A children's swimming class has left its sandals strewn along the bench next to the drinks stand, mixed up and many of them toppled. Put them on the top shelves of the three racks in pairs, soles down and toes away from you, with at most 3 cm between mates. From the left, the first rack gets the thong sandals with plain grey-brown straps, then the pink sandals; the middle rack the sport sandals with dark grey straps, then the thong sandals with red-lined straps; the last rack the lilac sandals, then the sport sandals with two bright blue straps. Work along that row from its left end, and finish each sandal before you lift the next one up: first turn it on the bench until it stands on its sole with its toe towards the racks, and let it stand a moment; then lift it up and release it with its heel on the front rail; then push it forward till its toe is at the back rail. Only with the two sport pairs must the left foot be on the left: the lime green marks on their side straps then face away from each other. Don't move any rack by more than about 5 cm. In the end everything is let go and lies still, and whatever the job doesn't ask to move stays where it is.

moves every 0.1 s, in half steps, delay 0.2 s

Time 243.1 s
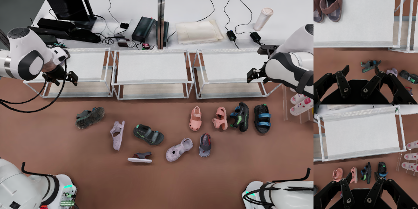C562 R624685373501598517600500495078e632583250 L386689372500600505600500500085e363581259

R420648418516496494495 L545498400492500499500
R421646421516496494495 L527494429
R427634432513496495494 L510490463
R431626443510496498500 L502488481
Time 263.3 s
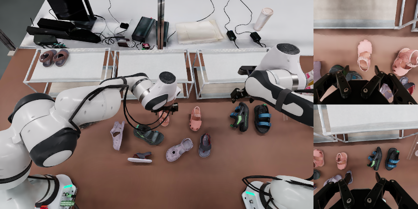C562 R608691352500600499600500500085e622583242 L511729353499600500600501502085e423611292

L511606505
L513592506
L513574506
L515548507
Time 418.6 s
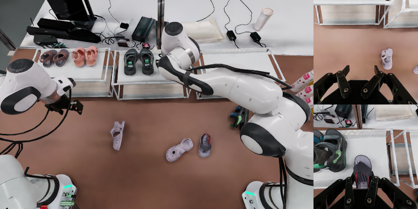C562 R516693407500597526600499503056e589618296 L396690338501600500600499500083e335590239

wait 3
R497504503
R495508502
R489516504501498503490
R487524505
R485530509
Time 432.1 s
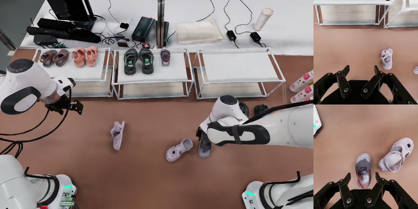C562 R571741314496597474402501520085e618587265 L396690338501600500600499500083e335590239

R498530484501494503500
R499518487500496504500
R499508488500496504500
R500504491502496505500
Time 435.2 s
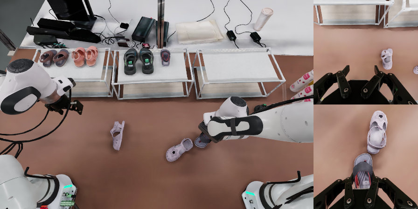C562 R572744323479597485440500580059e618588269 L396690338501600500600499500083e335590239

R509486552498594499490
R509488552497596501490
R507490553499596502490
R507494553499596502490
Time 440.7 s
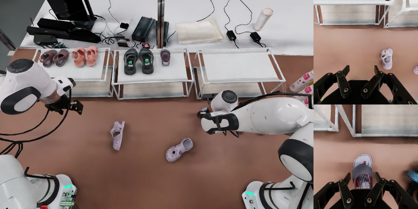C562 R579748356499598517600499507085e600596276 L396690338501600500600499500083e335590239

R495498496499496502460
R496492494499496502460
R496492494500496500460
R496492494500496500460
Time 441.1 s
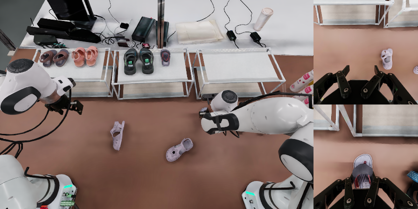C562 R579748356499599517600500508060e600596276 L396690338501600500600499500083e335590239

R496492494
R498492495
R496494494
R496494494
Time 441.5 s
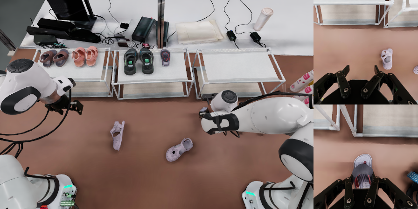C562 R579748356499599517600499510059e601596276 L396690338501600500600499500083e335590239

R498486495
R498480495
R492456499
R488436501
R467400509
R445374519498508504490
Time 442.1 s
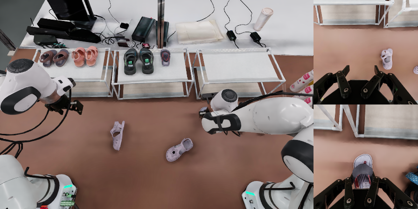C562 R579744357500599517599498512059e603594273 L396690338501600500600499500083e335590239

R424350527498510505490
R409338536498510505490
R407334542498508504490
R405334545499508502490
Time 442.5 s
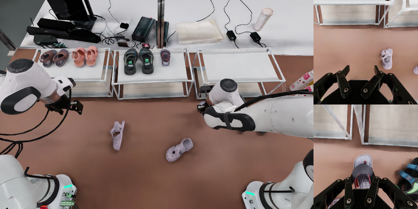C562 R570725360499599515599499511059e610589267 L396690338501600500600499500083e335590239

R406338548500508500490
R405342552500508500490
R410364565501508498490
R411386576501508498490
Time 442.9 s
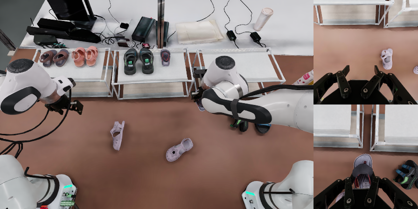C562 R557699366497599513600501510059e615587264 L396690338501600500600499500083e335590239

R416432605502508496490
R416476629499508497490
R424528661500506496490e354602612
R429566683e356632641
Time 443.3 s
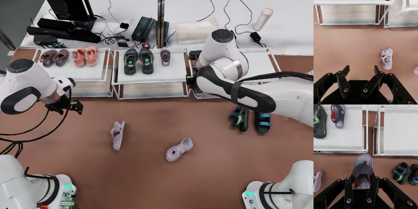C562 R549680376497599514600502507059e610590268 L396690338501600500600499500083e335590239

R433584678
R438588663
R442572625
R443554588497498503490
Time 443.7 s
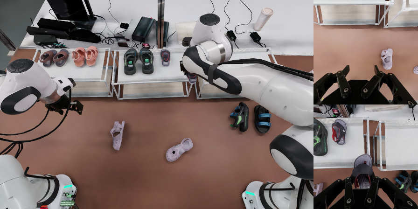C562 R546686399501599514600498504059e596602281 L396690338501600500600499500083e335590239

R447536551496496505490
R451524526497496507490
R455520513496496509490
R460522506496496509490
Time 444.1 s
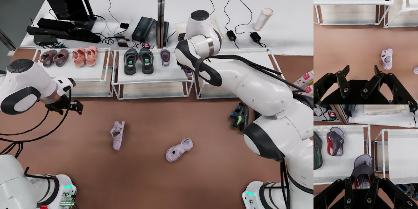C562 R544690410503599514600496504059e591613292 L396690338501600500600499500083e335590239

R463526503496496509490
R465530504497496507490
R472528505498498505490
R482522507
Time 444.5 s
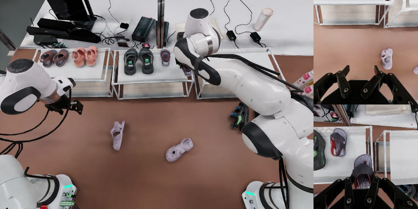C562 R541690409501599513600499505059e590614293 L396690338501600500600499500083e335590239

R488512508
R495500506
R499494502
R501492498
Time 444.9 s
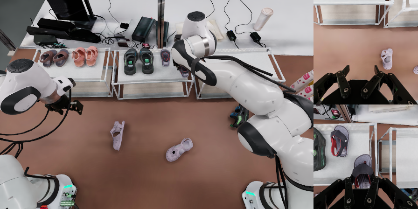C562 R538694410500599512600499505059e589617294 L396690338501600500600499500083e335590239

R502494496
R502496495
R502496495
R502498495
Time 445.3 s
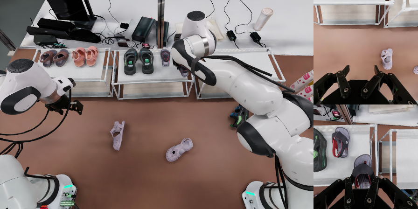C562 R538693411500599513600500505059e589617295 L396690338500600500600499500083e335590239

R502498495
R502498495
R502498495
R502498495
R502500495
R502502495
R502502496
hold
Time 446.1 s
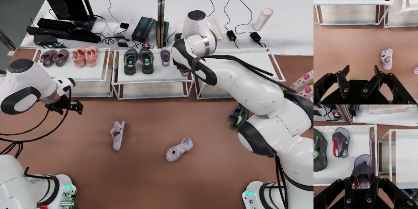C562 R539692411499599513600500505059e589617295 L396690338500600500600500500083e335590239

hold
hold
hold
hold
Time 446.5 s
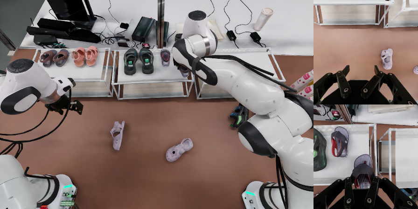C562 R539693410499599512600500505059e589617294 L396690338500600500600500500083e335590239

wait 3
R497504501
R495508502
R486518502
R478528505
R480534506
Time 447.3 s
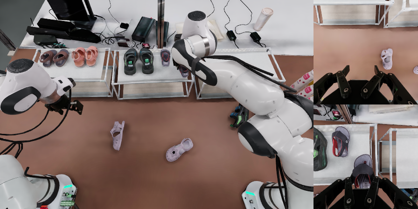C562 R538693410499599513600500505059e589617294 L396690338500600500600500500083e335590239

R483538510
R488536512
R492530514
R494522513
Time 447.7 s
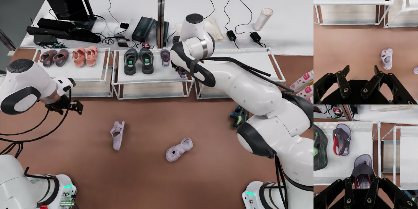C562 R536696409499599512600500507059e588617294 L396690338500600500600500500083e335590239

R492516512
R493512510500504500525
R493512510500504500525
R493512510500504500525
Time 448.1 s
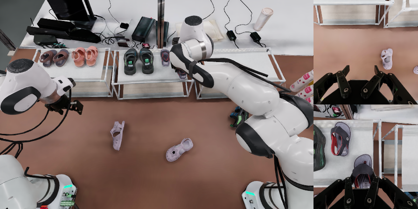C562 R536698409499599512600500507059e588618295 L396690338500600500600500500083e335590239

R493512510500504500518
R495510511
R496508514
R497504512
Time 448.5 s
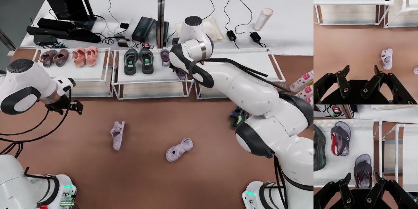C562 R536699409499599512600501506084e588619295 L396690338500600500600500500083e335590239

R500500511
R501498507
R503496503
R503496499
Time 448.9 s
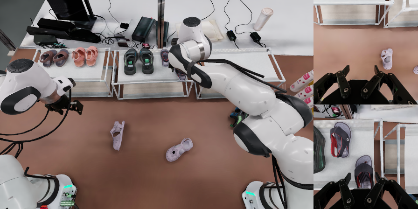C562 R535700411499599513600500505084e587620296 L396690338500600500600500500083e335590239

R504498495
R503498479500500500500
R503498464503500499500
R507496426506500501500
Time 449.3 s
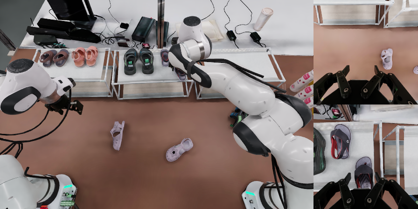C562 R535699412499599513600500505084e587620295 L396690338500600500600500500083e335590239

R509492392511498500500
R515488364511498500500
R523484346512498499500
R528488368512496499500
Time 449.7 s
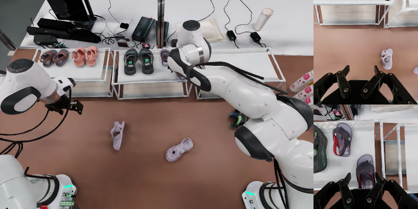C562 R533699406498598518600501504084e587614289 L396690338500600500600500500083e335590239

R530496393512496499500
R531502426512494499486
R528504451510494498486
R524504467510494498470
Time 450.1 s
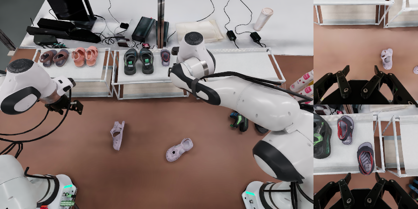C562 R534697393498597524600501503083e590603277 L396690338500600500600500500083e335590239

R519502471510494498483
R515500476510494498469
R511498474508494497484
R509498491508494497481
